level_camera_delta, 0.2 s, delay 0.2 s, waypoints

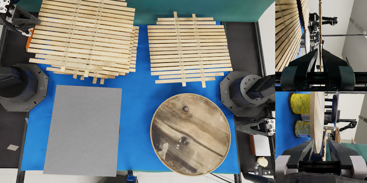R 421 672 22, -99 10 -9, -10 -100 -1, 28. L -313 570 377, 99 -4 -13, -4 -100 0, 6. Camera 791, 5 97 23, 100 -5 0

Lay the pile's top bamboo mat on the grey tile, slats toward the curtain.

R501500500500500500501 L550490470501562503494
